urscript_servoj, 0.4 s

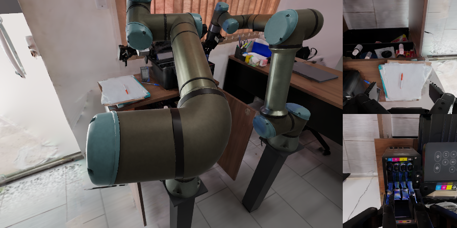R joints 86 -78 86 -117 -88 -7, 667 -210 519, 32 2 -95, -6 100 0, 28. L joints 71 -126 111 -103 -81 -16, 377 363 637, 49 0 -87, 0 100 0, 88. Camera -416 548 944, 73 -33 -59, -41 -91 0
servoj([1.4994, -1.3553, 1.4925, -2.0391, -1.5360, -0.1186]) # right
rq_move(174) # right
servoj([1.2437, -2.2051, 1.9397, -1.8021, -1.4163, -0.2777]) # left
rq_move(0) # left

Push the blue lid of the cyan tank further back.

servoj([1.4979, -1.3495, 1.5035, -2.0830, -1.5320, -0.1185]) # right
rq_move(211) # right
